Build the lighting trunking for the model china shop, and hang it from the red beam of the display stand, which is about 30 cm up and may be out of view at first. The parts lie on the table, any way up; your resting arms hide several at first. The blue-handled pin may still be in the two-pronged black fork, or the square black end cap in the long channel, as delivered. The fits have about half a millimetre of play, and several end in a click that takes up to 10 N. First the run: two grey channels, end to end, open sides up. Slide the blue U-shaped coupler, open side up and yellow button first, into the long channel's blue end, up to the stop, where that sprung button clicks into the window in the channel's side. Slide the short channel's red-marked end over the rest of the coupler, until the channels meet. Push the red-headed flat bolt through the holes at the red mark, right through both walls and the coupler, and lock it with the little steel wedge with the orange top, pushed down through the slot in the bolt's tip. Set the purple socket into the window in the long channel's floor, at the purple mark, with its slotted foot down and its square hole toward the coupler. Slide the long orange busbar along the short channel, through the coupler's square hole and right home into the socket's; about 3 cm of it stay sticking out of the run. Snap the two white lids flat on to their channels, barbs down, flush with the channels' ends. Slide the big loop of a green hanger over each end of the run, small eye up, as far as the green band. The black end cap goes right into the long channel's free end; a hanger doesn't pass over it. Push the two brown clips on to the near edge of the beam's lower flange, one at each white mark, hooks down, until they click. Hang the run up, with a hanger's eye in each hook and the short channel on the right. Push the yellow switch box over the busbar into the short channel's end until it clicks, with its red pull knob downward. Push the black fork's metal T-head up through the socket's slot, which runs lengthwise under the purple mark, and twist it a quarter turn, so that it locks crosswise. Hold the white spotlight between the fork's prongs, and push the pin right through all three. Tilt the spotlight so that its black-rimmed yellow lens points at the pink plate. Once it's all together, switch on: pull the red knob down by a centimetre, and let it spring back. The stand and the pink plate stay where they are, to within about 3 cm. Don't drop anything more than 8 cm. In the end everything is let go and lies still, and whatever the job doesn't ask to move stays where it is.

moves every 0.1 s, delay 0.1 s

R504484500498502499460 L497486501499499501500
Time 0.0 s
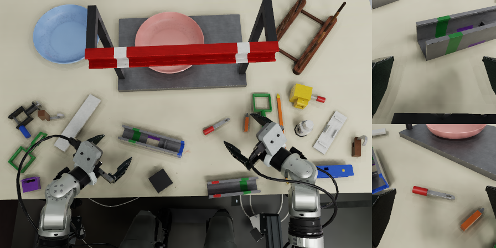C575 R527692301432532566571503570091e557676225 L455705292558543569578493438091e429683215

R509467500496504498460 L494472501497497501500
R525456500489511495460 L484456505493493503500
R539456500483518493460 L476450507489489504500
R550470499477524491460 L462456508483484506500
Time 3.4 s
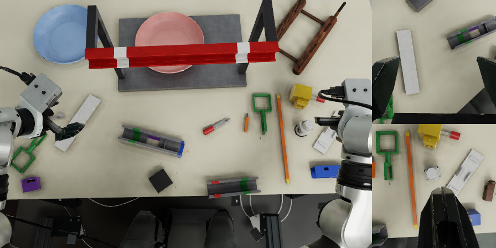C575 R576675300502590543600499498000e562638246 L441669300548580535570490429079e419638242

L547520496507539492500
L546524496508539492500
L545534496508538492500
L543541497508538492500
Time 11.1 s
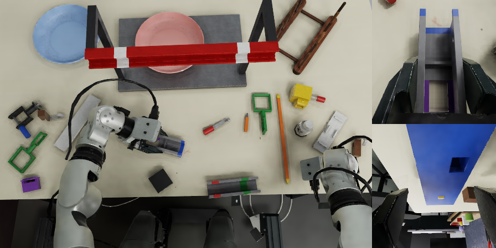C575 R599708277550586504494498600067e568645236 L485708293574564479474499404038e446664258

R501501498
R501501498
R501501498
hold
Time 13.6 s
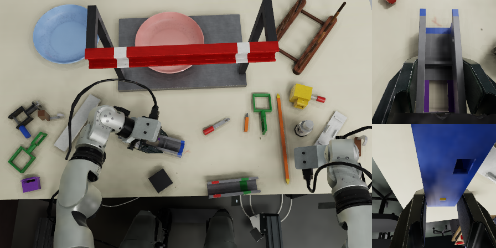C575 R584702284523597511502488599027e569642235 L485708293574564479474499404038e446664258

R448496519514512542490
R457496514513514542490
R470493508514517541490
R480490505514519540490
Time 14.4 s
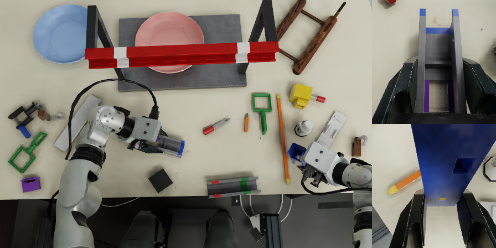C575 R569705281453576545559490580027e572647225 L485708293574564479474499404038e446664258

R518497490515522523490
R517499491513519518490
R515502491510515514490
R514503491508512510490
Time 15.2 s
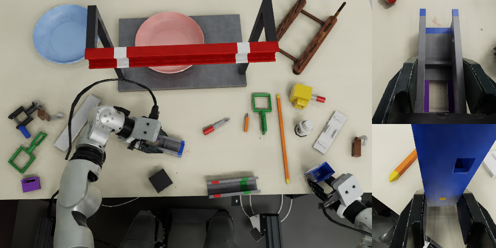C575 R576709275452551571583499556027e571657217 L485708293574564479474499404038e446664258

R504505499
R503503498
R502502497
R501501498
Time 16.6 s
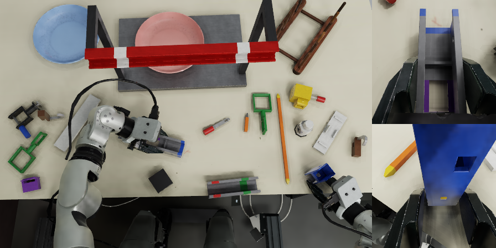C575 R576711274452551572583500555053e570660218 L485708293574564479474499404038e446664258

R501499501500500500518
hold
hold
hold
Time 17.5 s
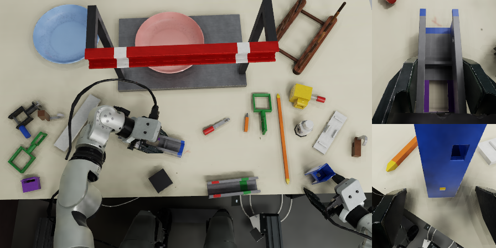C575 R579709272453551572584500555070e571658216 L485708293574564479474499404038e446664258

R509482487
R511479482
R508461486501497496500
R503444493501493491500
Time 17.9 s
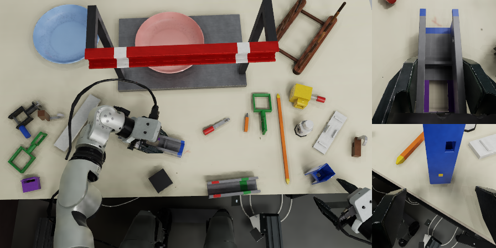C575 R583702265454553571583499555070e572649214 L485708293574564479474499404038e446664258

R491436506500486483500
R482440515500482480500
R480453517499478475500
R484465512498478473500
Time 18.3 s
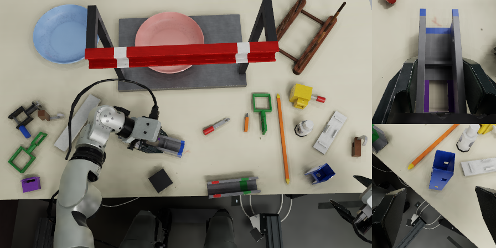C575 R580681267456569558566482572070e569626217 L485708293574564479474499404038e446664258

R490476503496479471500
R495482497493480468500
R502496486488482466500
R507508481484483463500
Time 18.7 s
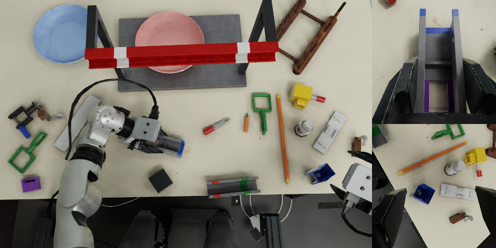C575 R574668272468581549534461586070e563615217 L485708293574564479474499404038e446664258

R506507486486481462500
R503504491487480463500
R501502496490479463500
R498498500493477464500
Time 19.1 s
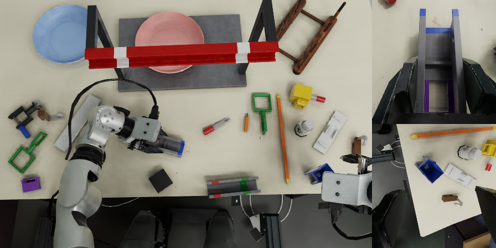C575 R575669269495595531496469595070e564615211 L485708293574564479474499404038e446664258

R497502502494476464500
R497504504494476464500
R496520505495478467500
R496532506497479470500e514521515
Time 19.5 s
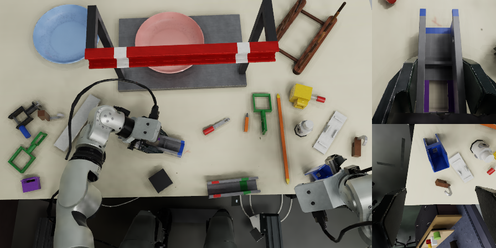C575 R574673268525594524461487591070e565617212 L485708293574564479474499404038e446664258

R497537507499483477500e517528517
R499536506500488482500
R504522503501494489500
R503506504503497494500
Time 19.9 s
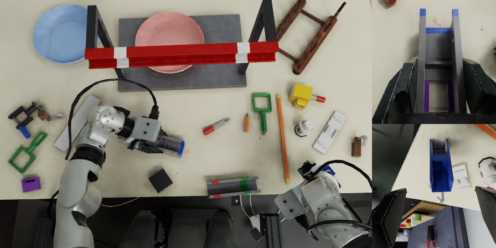C575 R572686269539588526446500584070e569624217 L485708293574564479474499404038e446664258

R503497504503498497500
R500498503
R500498503
R500498503
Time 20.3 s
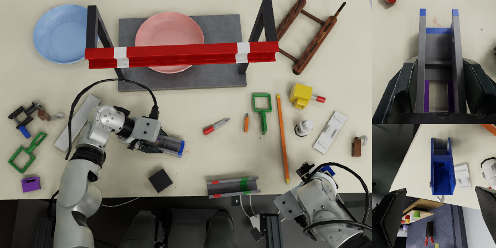C575 R573686269541587527445499584070e569625218 L485708293574564479474499404038e446664258

R500499503
R499499502
hold
hold
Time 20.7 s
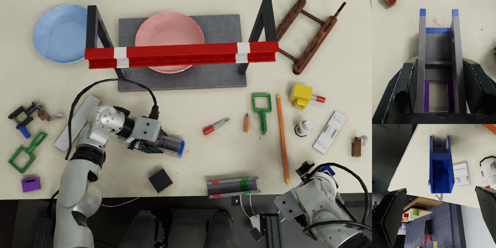C575 R573686270541587528444499583070e569625218 L485708293574564479474499404038e446664258

hold
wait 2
R504512504
R509524507
R512527508
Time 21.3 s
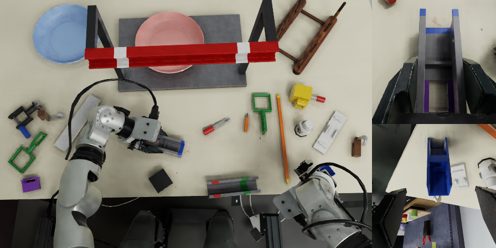C575 R573690271539587529443499582070e570628219 L485708293574564479474499404038e446664258

R514522507
R512515506
R510513504
R506507502
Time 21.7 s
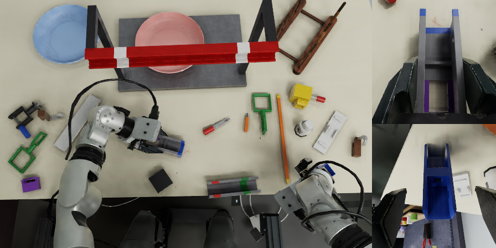C575 R576696273540587529444498583070e572634221 L485708293574564479474499404038e446664258

R504503500
R502501499
hold
hold
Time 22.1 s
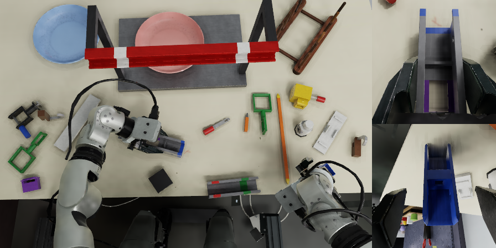C575 R577697273541587529444499583070e572635221 L485708293574564479474499404038e446664258

R501500500500500499460
R501500500500500499460
R501500500500500499460
R500500500500500500462
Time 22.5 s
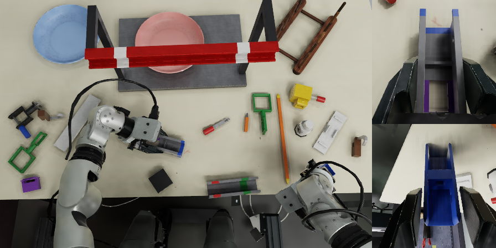C575 R577697273541586529444499583031e572635221 L485708293574564479474499404038e446664258

R500500500500500500469
R500500500500500500469
R500500500500500500469
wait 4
R500493500 L500496500
R500486500 L500491500
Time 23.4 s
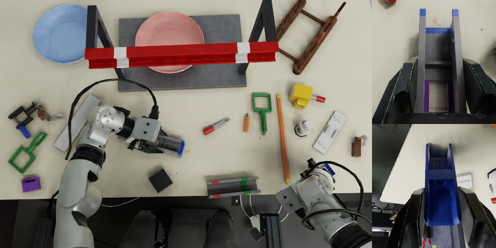C575 R578697274542586529444499583031e572634221 L485708293574564479473499404038e445664258

R492480500499502506490 L500488498
R483479501498503511490 L501487497
R468474501495507522490 L502488490500498499490
R458469501493510530490 L502489484500496499490
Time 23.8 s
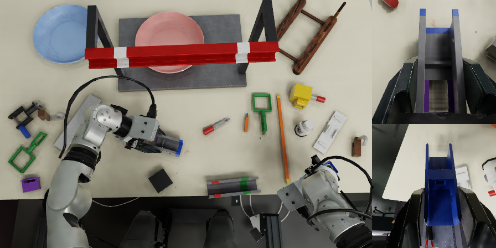C575 R573689274534591526448496585031e571631221 L484704293573565481475500403038e439663255

R450468502492513537490 L502493477499495499490
R447471502492514540490 L508494474500496498490
R444482502492514541490 L507495483500498497490
R445489502492515541490 L505493494
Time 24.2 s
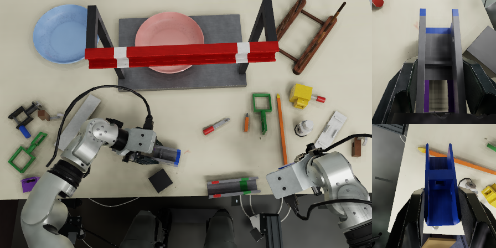C575 R556680275495599515467485593031e571632223 L483704284574565483480498402038e430663250

R444501503492516541490 L505494502e499496501
R444506504492516541490 L502496503e499495501
R445519505492515541490 L501497502
R446528506493515541490 L500498502
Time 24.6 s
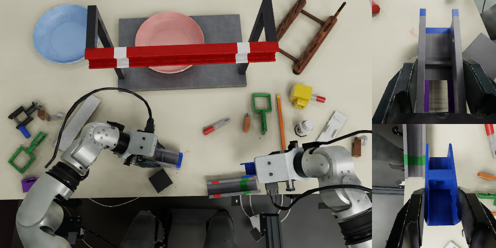C575 R537685275451587509493485599031e571640226 L484703284575564483479498402038e429662250

R447535507493516540490 L500498502
R447537507494515539490 L500498502
R452528508496512531490
R461519509498509522490
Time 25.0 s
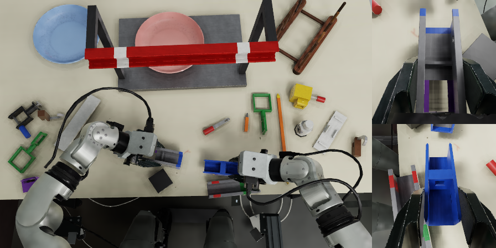C575 R518699277420558515516497599031e569654228 L484703284575564484480499402038e429662250

R477507506500505511490
R489501503500502506490
R497496501
R497495501
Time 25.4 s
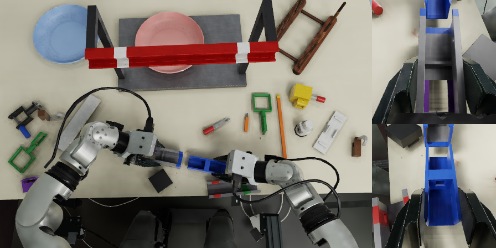C575 R513702279417552518521499598031e567660229 L484703285576564484480499402038e429662250

R495494500
R495494500
R496495500
R497496500
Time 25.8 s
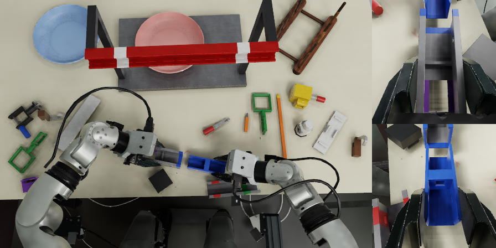C575 R512702278416551518520499598031e567661229 L484703285575564484480499402038e429662250

R498497501
R499498501
hold
hold
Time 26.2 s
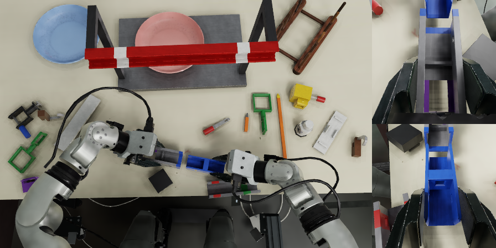C575 R512701279415550518520499598031e567660230 L484703285575564484480499402038e429662250

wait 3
R495499501500500499490
R490498502499501498490
R491499500
R495502498
R499503498
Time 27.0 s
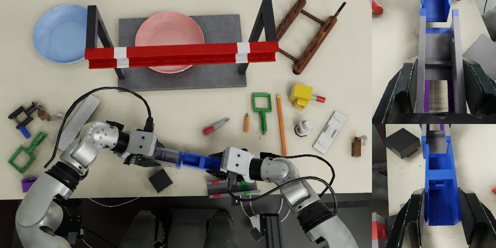C575 R510700279416551519521499598031e567660231 L484703285575564484480499402038e429662250

R500502498
R500502498
R500502498
R500502498
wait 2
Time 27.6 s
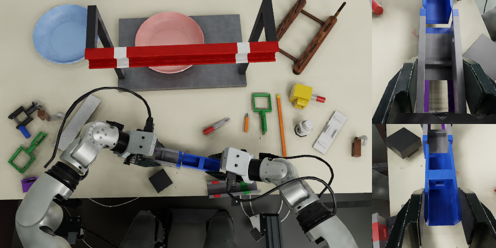C575 R509700279416551518521499598031e567660230 L484703285575564484480499402038e429662250

hold
hold
hold
hold
R501501499
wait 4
R498500501
R497500501
R496500501
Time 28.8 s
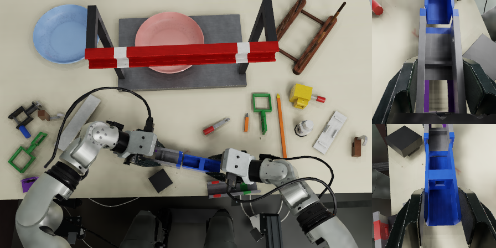C575 R509700279416551518521499598031e567661230 L484703285575564484480499402038e429662250

R495500501
R496500502
R498500503
R499499502
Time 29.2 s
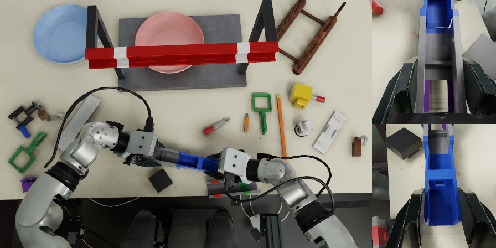C575 R508700279416551518521499598031e566661231 L484703285575564484480499402038e429662250

R500498500
R499499498
R498499497
R499501498
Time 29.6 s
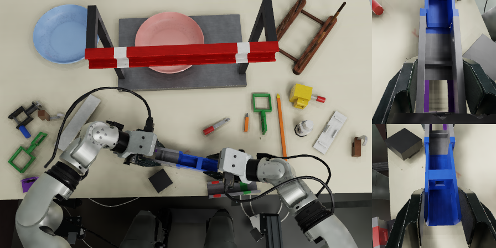C575 R508700279416552519521499598031e566661231 L484703285575564484480499402038e429662250

R499502499
R499502501
R499503503
R500501503
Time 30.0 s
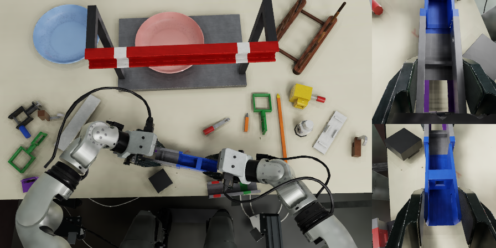C575 R508701279416551519521499598031e566661231 L484703285575564484480499402038e429662250

R500499502
R499499501
R498500500
R497500500
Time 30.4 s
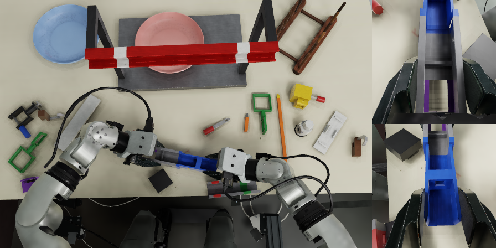C575 R507701279416551518521499598031e566661231 L484703285575564484480499402038e429662250

R495500500
R493500501
R491500501
R492500501
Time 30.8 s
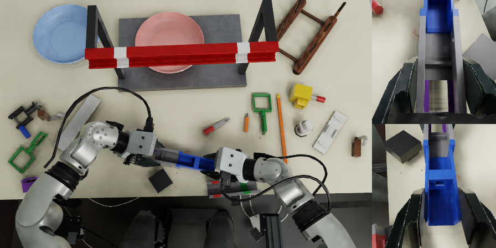C575 R506700280416551518521499598031e565662232 L484703285575564484480499402038e429662250

R492500502
R491500502
R491500502
R492500501
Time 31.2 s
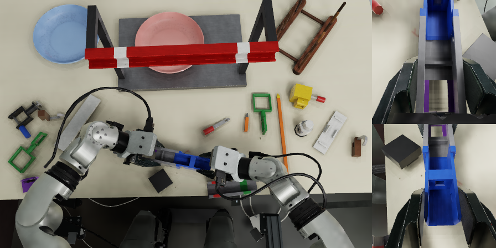C575 R503700280416551518521499598031e565662233 L484703285575564484480499402038e429662250

R491500501
R492500501
R490500501
R489500501
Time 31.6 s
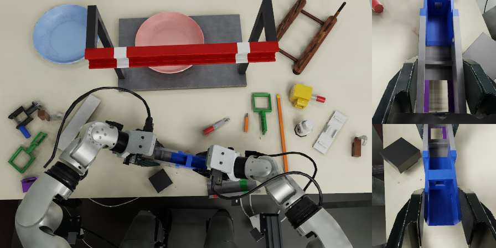C575 R501701281417552519521500598031e564663234 L483703285575564485481499402038e429662250

R500500500 L500500500
R500500500500500500490 L500500500500500500490
hold
hold
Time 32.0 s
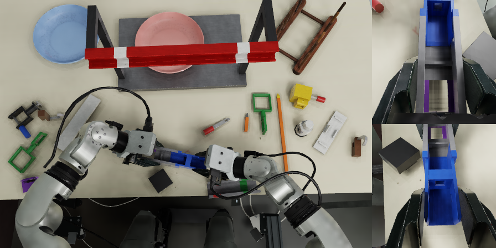C575 R501701281417552519521499598031e564663234 L483703285575564485481499402038e429662250

hold
R495498500500499502490 L503499499500501499490
R493496500501498503490 L506497498500502498490
R492495499502497504490 L508496497500502497490
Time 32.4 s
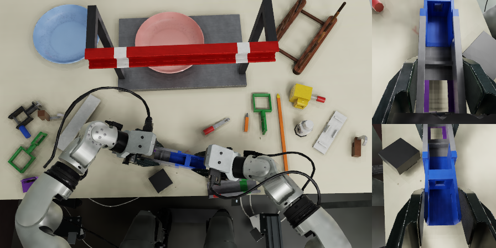C575 R500701281416552518521500598031e563663234 L484703285575564484480499402038e429662250

R491493500502497504490 L510495497500502497490
R490491499502497505490 L512495496500503496490
R488490498502497505490 L513494495500504495490
R487492500502498504490 L509495497500503496490
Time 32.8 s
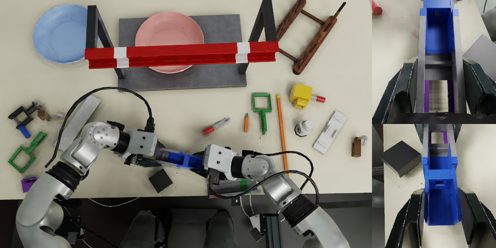C575 R500701281416551518520500598031e563664235 L485703284575564484480499402038e429662250

R486493501502498503490 L506496499501502497490
R485495501501499502490 L503497499500501498490
R486497501501499501490 L501498499500500499490
R488498501 L500499500
